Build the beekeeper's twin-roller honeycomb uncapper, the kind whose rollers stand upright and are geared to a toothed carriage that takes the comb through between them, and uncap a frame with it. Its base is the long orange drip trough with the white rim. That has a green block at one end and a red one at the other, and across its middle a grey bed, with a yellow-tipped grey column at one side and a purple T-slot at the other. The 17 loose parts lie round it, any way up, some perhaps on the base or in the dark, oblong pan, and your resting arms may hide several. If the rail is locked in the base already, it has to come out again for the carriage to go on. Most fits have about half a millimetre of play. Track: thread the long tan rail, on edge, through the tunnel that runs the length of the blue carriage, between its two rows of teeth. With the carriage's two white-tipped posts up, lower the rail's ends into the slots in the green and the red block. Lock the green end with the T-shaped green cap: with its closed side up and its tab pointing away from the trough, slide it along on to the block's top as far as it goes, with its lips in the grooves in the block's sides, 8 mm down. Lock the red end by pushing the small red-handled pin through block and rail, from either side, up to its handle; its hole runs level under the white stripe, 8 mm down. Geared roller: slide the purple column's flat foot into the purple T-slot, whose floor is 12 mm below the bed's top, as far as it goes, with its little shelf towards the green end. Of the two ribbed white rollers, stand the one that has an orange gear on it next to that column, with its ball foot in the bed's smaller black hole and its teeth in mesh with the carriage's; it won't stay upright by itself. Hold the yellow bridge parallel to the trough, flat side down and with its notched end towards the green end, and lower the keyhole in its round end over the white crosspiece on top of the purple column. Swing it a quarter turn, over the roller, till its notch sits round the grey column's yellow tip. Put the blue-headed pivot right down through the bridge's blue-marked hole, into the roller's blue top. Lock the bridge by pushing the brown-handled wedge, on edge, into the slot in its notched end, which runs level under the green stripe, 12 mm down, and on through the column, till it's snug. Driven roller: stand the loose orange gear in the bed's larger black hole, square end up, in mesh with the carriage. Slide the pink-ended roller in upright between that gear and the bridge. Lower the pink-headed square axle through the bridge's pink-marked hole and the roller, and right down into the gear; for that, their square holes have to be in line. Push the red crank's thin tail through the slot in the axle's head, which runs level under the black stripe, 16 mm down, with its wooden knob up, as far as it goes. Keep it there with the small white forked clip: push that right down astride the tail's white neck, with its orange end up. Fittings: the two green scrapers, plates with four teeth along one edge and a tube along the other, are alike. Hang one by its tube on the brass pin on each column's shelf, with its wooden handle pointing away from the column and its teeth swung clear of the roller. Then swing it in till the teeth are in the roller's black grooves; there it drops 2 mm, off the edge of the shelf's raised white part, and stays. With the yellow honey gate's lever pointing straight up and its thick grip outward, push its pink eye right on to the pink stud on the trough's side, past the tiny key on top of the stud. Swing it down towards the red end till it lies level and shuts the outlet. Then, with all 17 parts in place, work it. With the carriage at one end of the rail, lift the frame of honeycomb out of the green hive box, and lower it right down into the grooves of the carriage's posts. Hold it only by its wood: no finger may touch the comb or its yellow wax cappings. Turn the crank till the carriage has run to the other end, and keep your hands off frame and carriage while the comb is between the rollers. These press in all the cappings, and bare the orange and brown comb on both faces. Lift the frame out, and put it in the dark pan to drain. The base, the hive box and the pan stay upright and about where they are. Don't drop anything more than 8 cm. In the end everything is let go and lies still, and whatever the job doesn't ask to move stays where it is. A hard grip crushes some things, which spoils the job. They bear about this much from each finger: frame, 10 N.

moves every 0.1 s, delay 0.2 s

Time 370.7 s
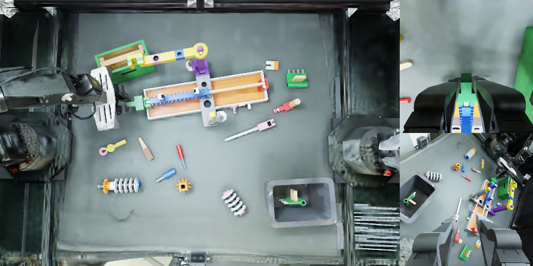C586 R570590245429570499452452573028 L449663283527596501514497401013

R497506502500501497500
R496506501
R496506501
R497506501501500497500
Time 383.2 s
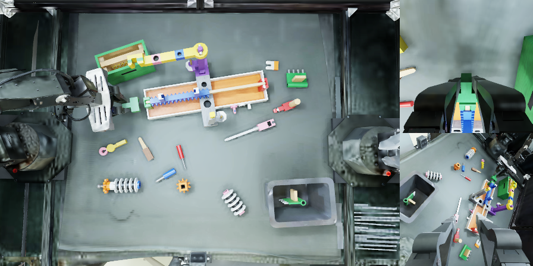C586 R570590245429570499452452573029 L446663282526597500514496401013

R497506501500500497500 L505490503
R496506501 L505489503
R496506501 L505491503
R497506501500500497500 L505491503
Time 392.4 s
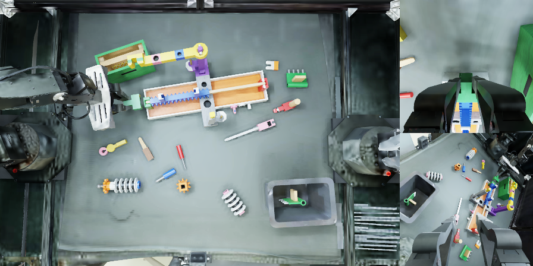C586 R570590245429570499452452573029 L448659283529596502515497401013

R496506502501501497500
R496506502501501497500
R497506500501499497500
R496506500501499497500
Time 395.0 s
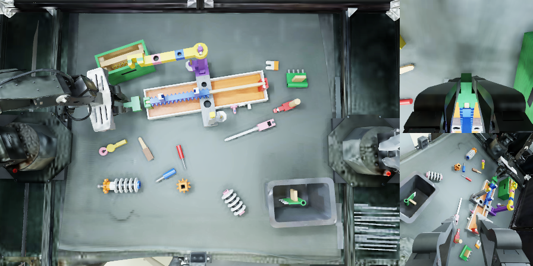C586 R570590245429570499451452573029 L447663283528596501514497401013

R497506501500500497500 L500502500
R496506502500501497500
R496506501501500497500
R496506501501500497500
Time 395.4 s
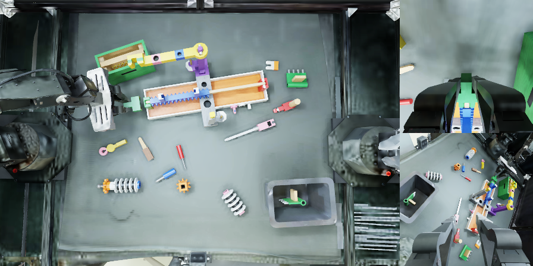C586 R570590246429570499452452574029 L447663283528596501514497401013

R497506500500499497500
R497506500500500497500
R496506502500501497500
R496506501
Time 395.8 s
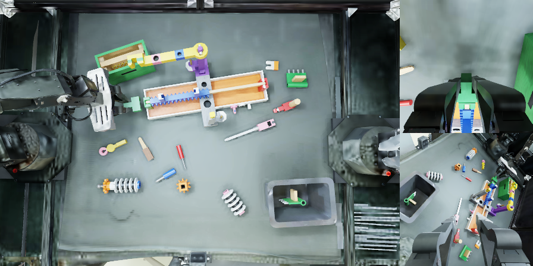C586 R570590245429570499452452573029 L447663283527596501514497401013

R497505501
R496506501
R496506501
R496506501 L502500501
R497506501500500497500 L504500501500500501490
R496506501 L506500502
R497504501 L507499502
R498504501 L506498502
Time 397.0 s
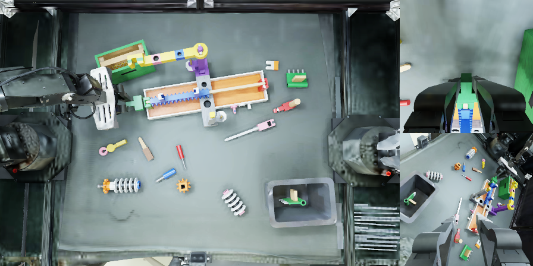C586 R570591245429571499451452573029 L448664283526597501514497401013

R498504501 L502499500
R498504500 L502499500
R498504500 L502498499
R498504500 L502498499
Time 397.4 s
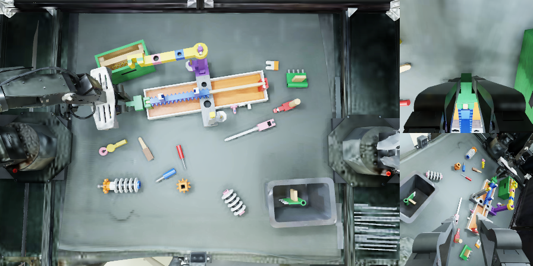C586 R570591246429571499452452573029 L448664283526597501514497401013

R498504500 L502498500
R498504500 L502498500
R498505500 L502498500
R498504500 L502498500
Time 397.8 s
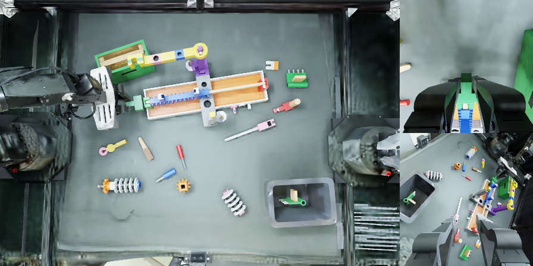C586 R570591246429571499452452573029 L448664283526597501514497401013

R498504500 L502498500
R498504500 L502499500
R498504501
R498504501
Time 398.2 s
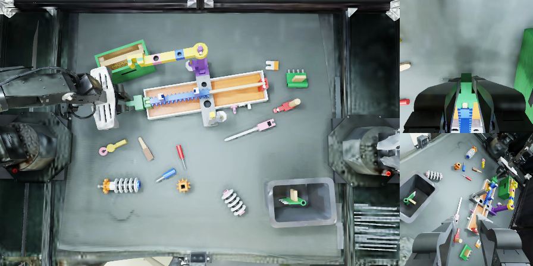C586 R570591246429571499451452573029 L449664284526596501515497401013

R498504501
R498504501
R498504500
R499503500
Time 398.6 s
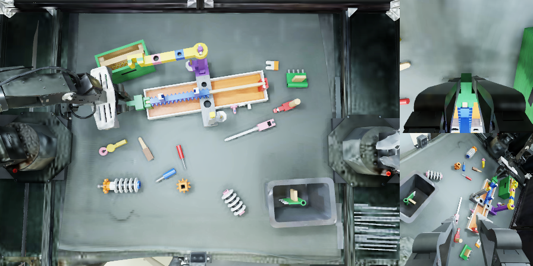C586 R569591246430571499451453573029 L449663284526596501514497401013

R499503499
R499503500
R499503500
R499502500
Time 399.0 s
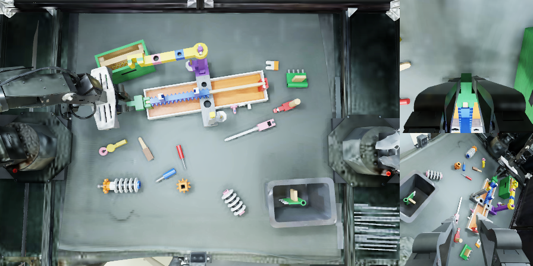C586 R569591246430571499451453573029 L449664283526596501514497401013

R499502500
R499502500 L501500500
R499502500 L502500500
R499502500 L504500500
R499502500 L504500500501500501490
R499502500 L503499500
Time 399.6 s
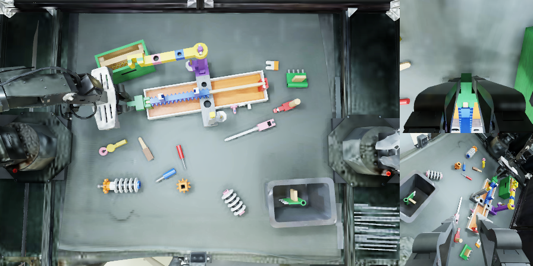C586 R569591246430571499451453573029 L449664283526597501514497401013

R499502500 L503498501
R499502500 L503498501
R499502500 L503499500
R499502501 L503498501
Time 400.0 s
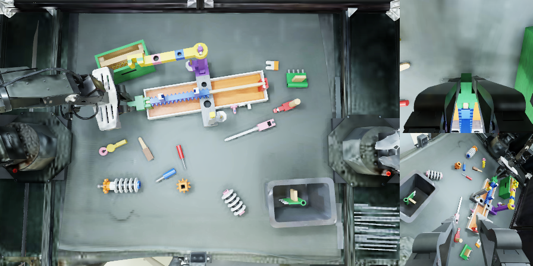C586 R569591246430571499451453573029 L449664283525597501514498401013

R499502501 L503498501
R499502501 L503498501
R499502500 L503498501
R499502500 L503498501
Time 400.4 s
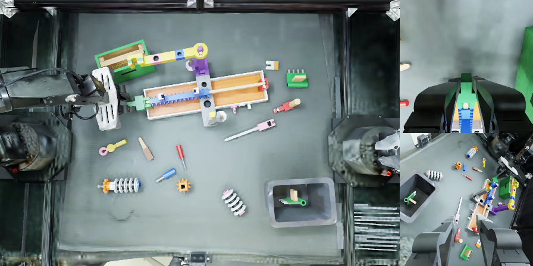C586 R569591246430571499451453573029 L449664283524597501514498401013

R499502500 L503499500
R499502500 L503498501
R499502500 L503498501
R499502501 L503498501
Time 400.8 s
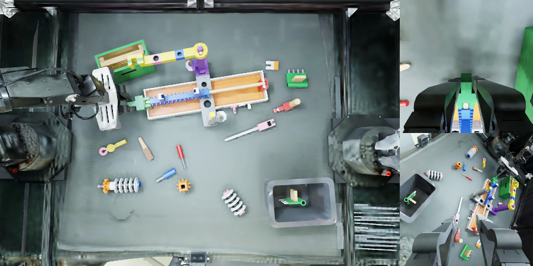C586 R569591246430571499451453573029 L449664283524597501514498401013

R499502500 L503498500
R499502501 L503498500
R499502501 L503498500
R499502501 L503498500
R499502501 L503498501
R499502501 L503498500
R499502501 L503498500
L503498500
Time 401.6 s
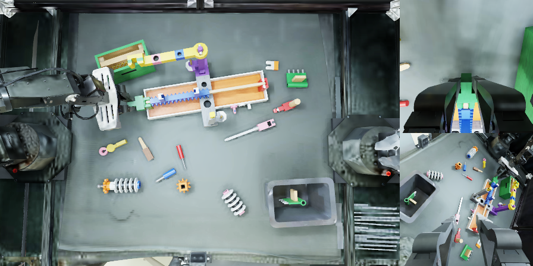C586 R569591245430571499451453573029 L449664283524597501514498401013

L503498500
L503498500
L503498500
L503498500
L503498500
L503498500
L503498500
L503498500
L503498500
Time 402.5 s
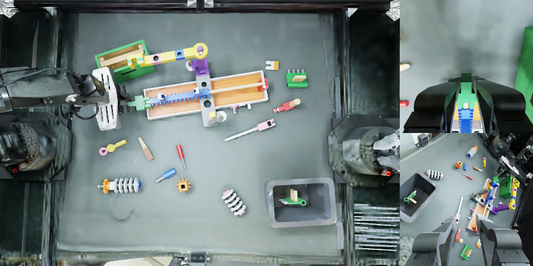C586 R569592246431572499451453573029 L449664283524597501514498401013

L502498500
L502499501
L502499501
L501499500
L501499500
L501499500
L501499500
L501499500
L501499500
L501499500
L499499500
L497499500
L496499500
L494499499
L494499500
L494500500
L493502500
L494502499
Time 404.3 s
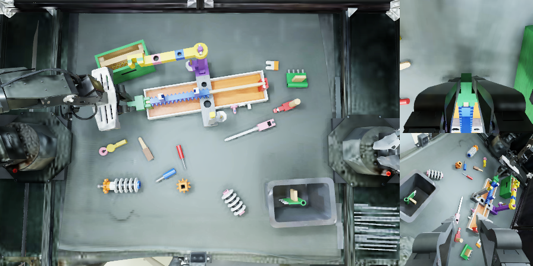C586 R569592246431572499451453573029 L449663283526596502514498401013

L493502499
L493503500
L493503500
L492503499
L493503499
L493503500
L493503500
L493503500
L493503499
L493503499
L493503499
L493503500
L492503499
L493503499
L494502500
L495502500
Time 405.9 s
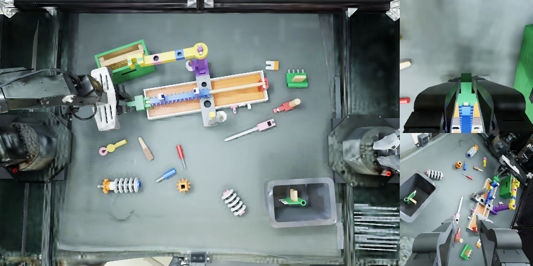C586 R569592246431572499451453573029 L449663283526596502514498401013

L495502500
L495502500
L495502500
L495502500
L495502500
L495502500
L495502500
L495502500
L496502500
L498501500
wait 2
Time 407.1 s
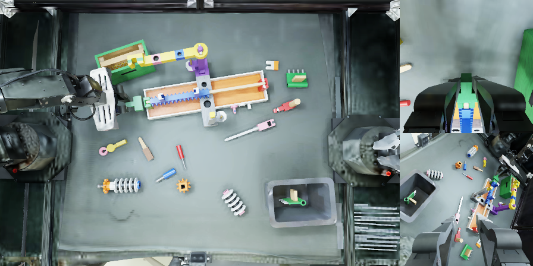C586 R569592246431572499451453573029 L448664283526597502514498401013

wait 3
L499499501
L497498500500500499490
L498498500
L501499500
L503500500
L506500500
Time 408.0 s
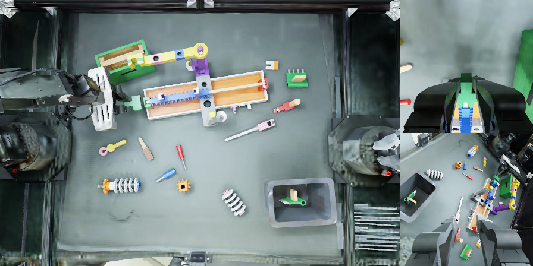C586 R569592246431572499451453573029 L448663283526596502514498401013

L505500500
L505499500
L504499500
L504499500
L504499500
L504499500
L504499500
L503500500
L502500500
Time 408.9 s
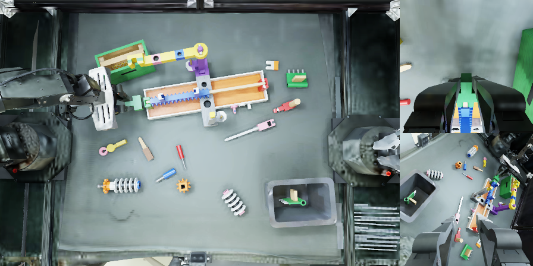C586 R569592246431572499451453573029 L448663284526596502514498401013

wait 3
L501500499
L502500498
L502500498
L502500498
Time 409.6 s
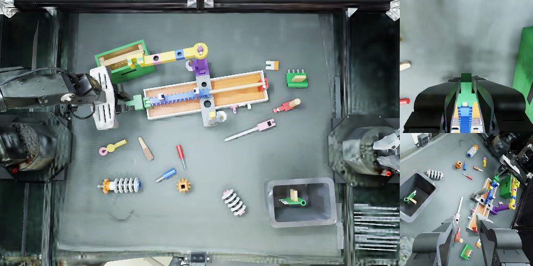C586 R569592246431572499451453573029 L449663284526596502515498401013

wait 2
L502500500
L503500500
L504500500
L505500500
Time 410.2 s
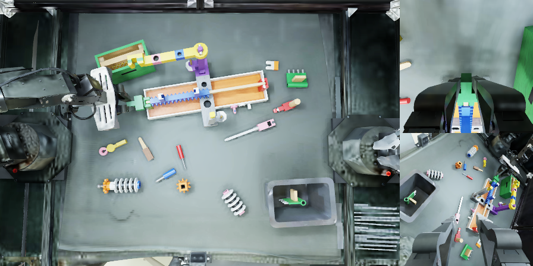C586 R569592246431572499451453573029 L449663283526596502515498401013

L504500500
L503500500
L503500500
L503500499
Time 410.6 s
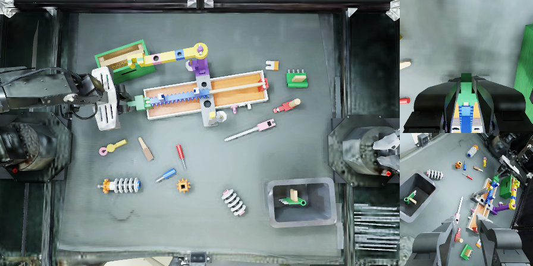C586 R569592246431572499451453573029 L450663283526597501514498401013

L503500500
L503500500
L502500500
L503500500
L503499499
L502499500
L502499500
L502499500
L502499500
L502499500
L502499500
L502499500
L502499500
L502499500
L500499499
L498499499
L496499499
L493499498
L492500498
L493501499
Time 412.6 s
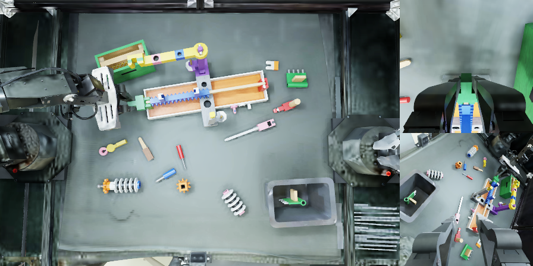C586 R569592246431572499451453573029 L450663283526596502514498401013

L494501499
L494501499
L494502499
L494502499
L494502499
L494502499
L494502499
L496501500
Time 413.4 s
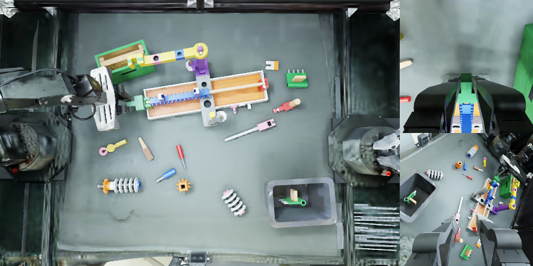C586 R569592246431572499451453573029 L449662283527596502514498401013

L497501499
hold
hold
L498501500
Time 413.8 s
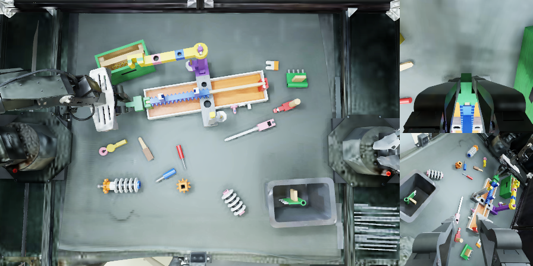C586 R569592246431572499451453573029 L448663283526596502514498401013

L498501501
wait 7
L498502500
L497504500
L499503501
L501502501
L503501501
L504502501
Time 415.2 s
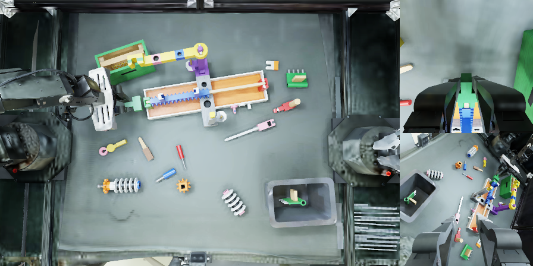C586 R569592246431572499451453573029 L448663283526596502514498401013

L505501501
L505499501
L505498501
L505499501
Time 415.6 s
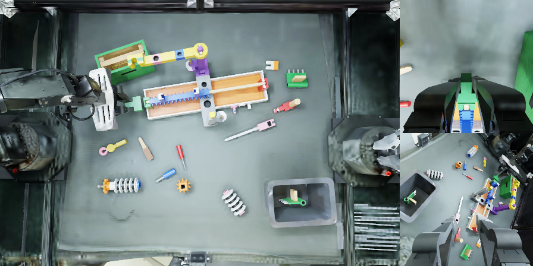C586 R569592246431572499451453573029 L448664283526597501514498401013

L505499501
L504499501
L504498501
L504498501
L504498501
L505498501
L505498501
L503499500
L503500500
L503500500
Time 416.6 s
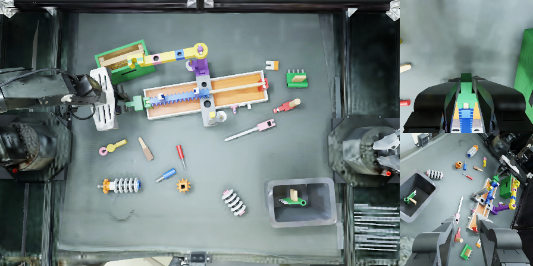C586 R569592246431572499451453573029 L449664283526597502514498401013

L503500500
L503499500
L502499500
hold
hold
L502500500
L502500500
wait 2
L503500500
L504499500
L504500500
L505500499
L504500500
L504499499
